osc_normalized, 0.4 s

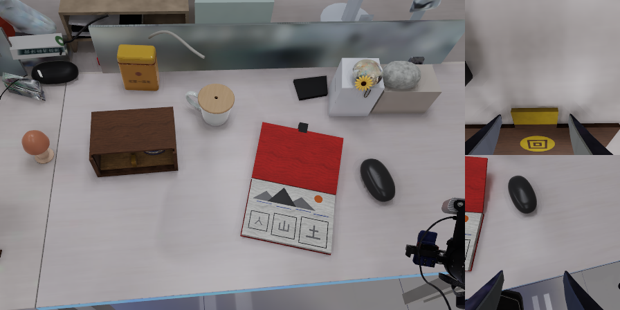R 233 -430 169, 63 -14 -77, -21 -98 0, 59. L 324 518 14, -18 1 -98, -5 -100 0, 68. Camera 30 15 865, 49 -9 -86, -7 -100 7

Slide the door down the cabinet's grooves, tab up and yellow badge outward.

[0.000, 0.000, 0.000, 0.000, 0.000, 0.000, -0.36, -0.001, -0.002, 0.002, -0.003, 0.008, -0.003, 0.71]
